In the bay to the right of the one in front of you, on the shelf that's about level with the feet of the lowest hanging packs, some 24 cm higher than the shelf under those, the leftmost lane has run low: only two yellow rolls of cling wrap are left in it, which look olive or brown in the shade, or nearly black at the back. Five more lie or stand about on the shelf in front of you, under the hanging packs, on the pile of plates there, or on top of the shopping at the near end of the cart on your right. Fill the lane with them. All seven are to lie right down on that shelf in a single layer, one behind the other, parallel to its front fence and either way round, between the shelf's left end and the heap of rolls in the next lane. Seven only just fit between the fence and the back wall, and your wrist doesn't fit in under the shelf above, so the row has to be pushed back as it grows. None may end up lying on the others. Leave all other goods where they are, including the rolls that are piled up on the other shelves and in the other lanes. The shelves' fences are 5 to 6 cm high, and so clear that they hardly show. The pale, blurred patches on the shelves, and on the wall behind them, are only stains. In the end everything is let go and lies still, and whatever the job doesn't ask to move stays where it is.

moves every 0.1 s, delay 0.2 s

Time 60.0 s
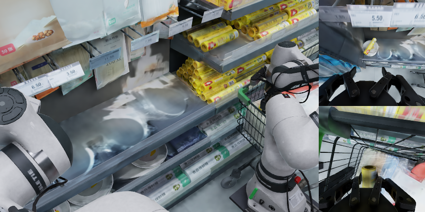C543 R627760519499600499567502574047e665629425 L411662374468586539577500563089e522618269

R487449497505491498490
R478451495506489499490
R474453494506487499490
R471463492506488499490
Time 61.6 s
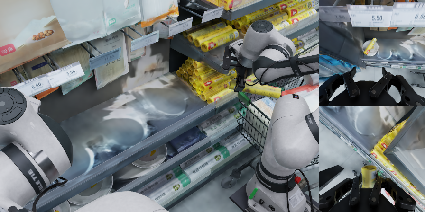C543 R582720514495596528517473595047e658615411 L411662374468586539577500563089e522618269

R469495494505492500490
R469494493505491500490
R468494494506491500490
R468494493506492500490
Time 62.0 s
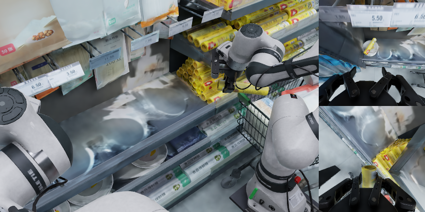C543 R568718511491594533504467594047e656614415 L411662374468586539577500563089e522618269

R468493493505492500490
R468492493505492501490
R469491493506492501490
R469491492506492500490
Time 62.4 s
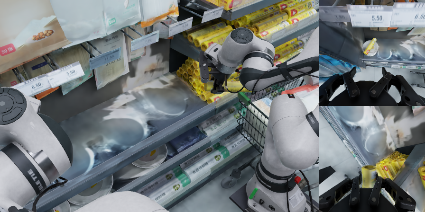C543 R552715507485591539491459591047e653612420 L411662374468586539577500563089e522618269

R469491492506492500490
R468490493506492500490
R469489493506492500490
R469488495507491500490
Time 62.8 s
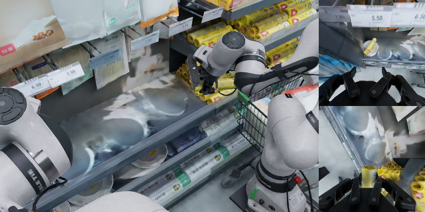C543 R541712504480588544482453586047e650610424 L411662374468586539577500563089e522618269

R469486497507491500490
R470485503508490500490
R472484508509489499490
R484490508506493500490
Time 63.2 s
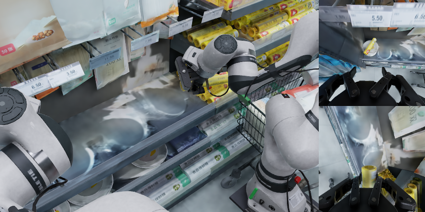C543 R526705503473582550468444576047e645607428 L411662374468586539577500563089e522618269

R490492510506494500490e489493502
R490490513507493499490e490494501
R488489515507493499490
R491493510504496499490
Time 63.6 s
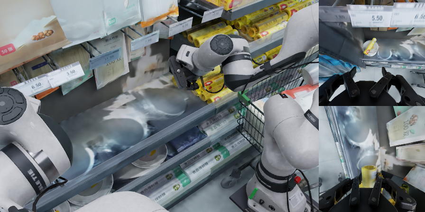C543 R522702506468578554461438568047e641605430 L411662374468586539577500563089e522618269

R491491513506494499490
R489487519509491498490
R491491514506494499490
R496498505
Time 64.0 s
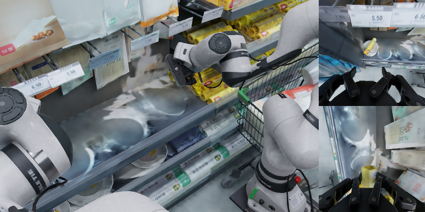C543 R517697512465574557453433558047e637604431 L411662374468586539577500563089e522618269

hold
hold
hold
R511499510501500501490
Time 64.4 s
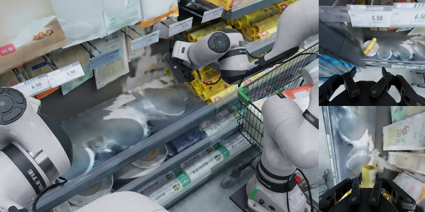C543 R516697513464573558452432556047e637604432 L411662374468586539577500563089e522618269

R522500519502500501490
R529499524503499502490
R526499523503499503490
R525500522502499503490
R526502522501499504490
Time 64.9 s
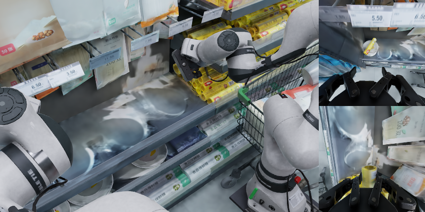C543 R527697522463571560454430554047e641606431 L411662374468586539577500563089e522618269

R528502520501499504490
R529501519502499504490
R527501519502500503490
R527502520501500504490
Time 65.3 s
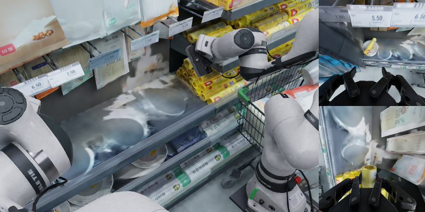C543 R538698531459568561458427553047e647610430 L411662374468586539577500563089e522618269

R520503525501499504490
R514502529501499503490
R501502527
R492501521501499501490
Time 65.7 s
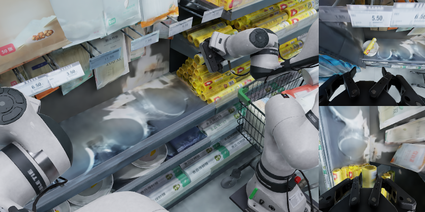C543 R548699541456565562462424552047e651615432 L411662374468586539577500563089e522618269

R493501510500499501518
R499500504500499501518
R501501499500499500518
R500502499500499500517
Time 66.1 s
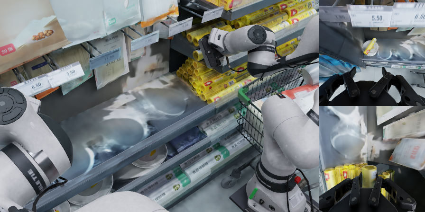C543 R546699546455564562462423552047e651617437 L411662374468586539577500563089e522618269

R492503493500501499509
R485502488500502498500
R480500485500502497500
R481499486500502497500
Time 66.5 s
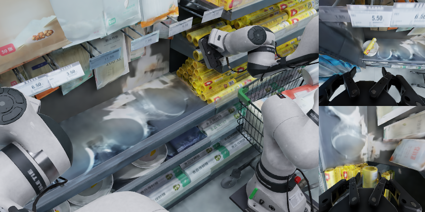C543 R544700544457565563462424552064e651617437 L411662374468586539577500563089e522618269

R483499486500503497500
R482499484500503497500
R489499490500502499461
R496499496500501500461e501501500
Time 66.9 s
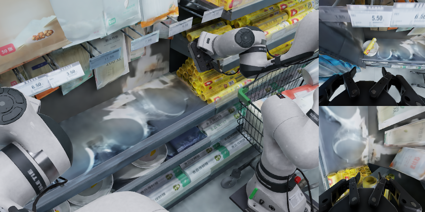C543 R536699538461566564460425553064e648615438 L411662374468586539577500563089e522618269

R503500501500500500463
R502499500500499500474
R512497503502502498484
R521494506503505497494
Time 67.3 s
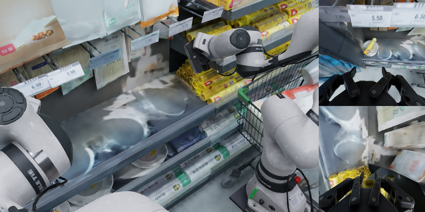C543 R535699538462566564461425554031e648614437 L411662374468586539577500563089e522618269

R528493509504507496500
R526495510504506496500
R515498507503504497500
R511500507502504497500
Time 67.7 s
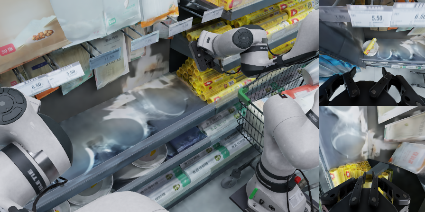C543 R545696542470565570461425553025e648612433 L411662374468586539577500563089e522618269

R512501508501504497500
R514500510502504497500
R510500507501503498500
R509501505501503498500
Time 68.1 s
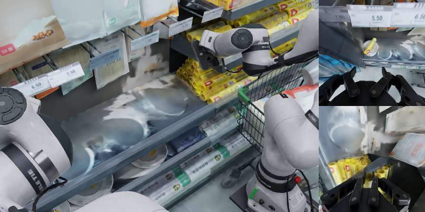C543 R550696545476564573461425553025e648611431 L411662374468586539577500563089e522618269

R507501505
R507500505501502499500
R507500505
R507501504501502498500
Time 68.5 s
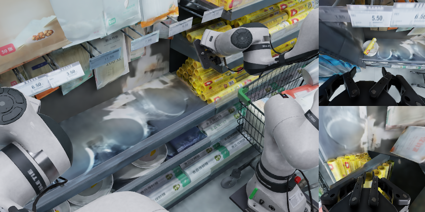C543 R553696547480564574461425554025e647610431 L411662374468586539577500563089e522618269

R507501504
R505501503
R502500501
hold
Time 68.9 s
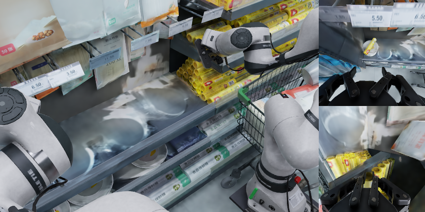C543 R555696548482563575461425554025e647610431 L411662374468586539577500563089e522618269

hold
hold
L505512505497501499489
L510524511495501499489
L512532515493501498492
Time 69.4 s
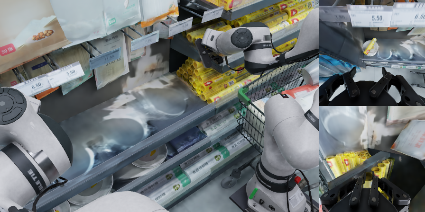C543 R555696549482563575461425554025e647610431 L412664375468587539578501563086e522617270

L511530515494502499500
L510530513494502498500
L509531514495502497500
L508533513496503497500
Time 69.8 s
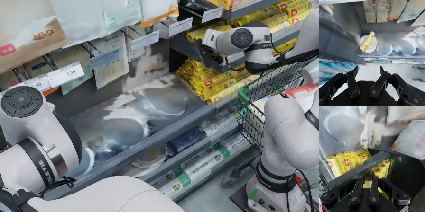C543 R555696548482563575461425554025e647610431 L417677380471591531580505560078e518612273

L506532512496503497500
L506533512497504497500
L504533512497504496500
L501533516497505495500
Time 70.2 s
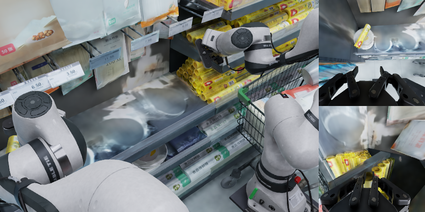C543 R555696548482563575461425554025e647610431 L420690384477594525582505556078e510604279

L499532517497505495500
L495528522499506496500
L493526524500507496500
L490524525501507496500
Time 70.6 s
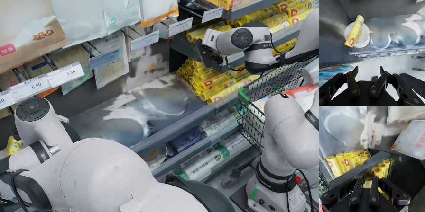C543 R555696548482563575461425554025e647610431 L420704391485596523587502550078e498595290

L487523525502507496500
L484521525504508498500
L482521523504508499500
L476518519505508501500
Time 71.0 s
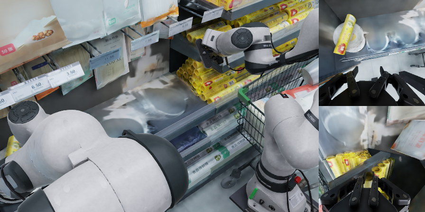C543 R555696548482563575461425554025e647610431 L415714401492596526592497540078e482590304

L472515517506508502500
L467509509506507505500
L466506505505507506500
L465502499504505508500
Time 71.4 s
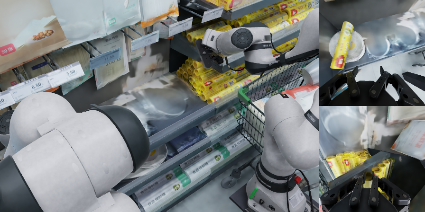C543 R555696548482563575461425554025e647610431 L404720407492594534596498529078e471589315

L465501496503504509500
L480501497502502507500
L484500496501502506500
L482498495500502507500
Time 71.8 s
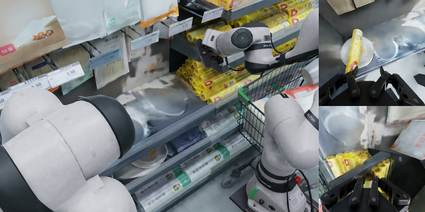C543 R555696548482563575461425554025e647610431 L391720406484591539597507523078e467590320

L478499492500501507500
L487500496500500505500
L491500497500500504500
L491499496499500504500
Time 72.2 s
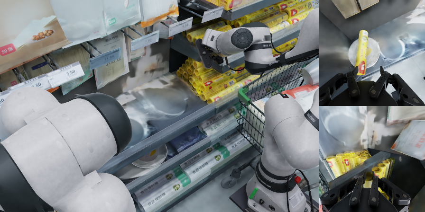C543 R555696548482563575461425554025e647610431 L384719403477589539596516522078e466590322

L490499494499500504500
L492500495499500503500
L494501496499500503500
L493500497500500503500
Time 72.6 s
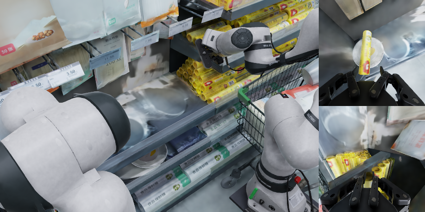C543 R555696548482563575461425554025e647610431 L381719402472588538595521521078e466591323

L493499496500500503500
L494500497500500503500
L496500499
hold
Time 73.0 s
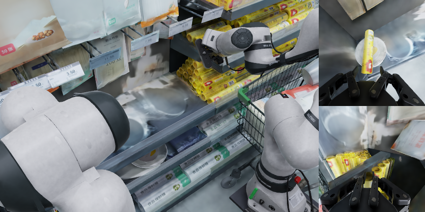C543 R555696548482563575461425554025e647610431 L378718400469587538595525521078e465591323

hold
hold
hold
hold
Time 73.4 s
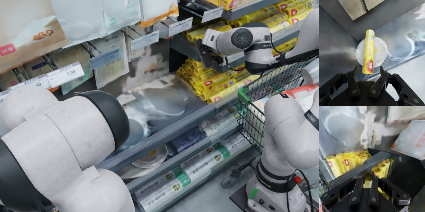C543 R555696548482563575461425554025e647610431 L378719400468587538594525521078e465591325

L497506502498501500500
L495512505
L492517506497501500500
L492515506
L493511502498500500500
L495508501
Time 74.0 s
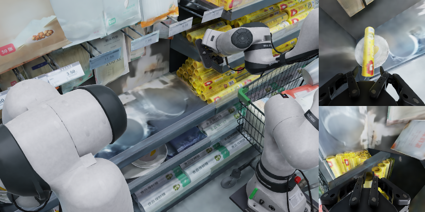C543 R555696548482563575461425554025e647610431 L375724402468588535594527519078e463593332

L497507502499501500500
L497507502
L497506502
L498506501500500501500
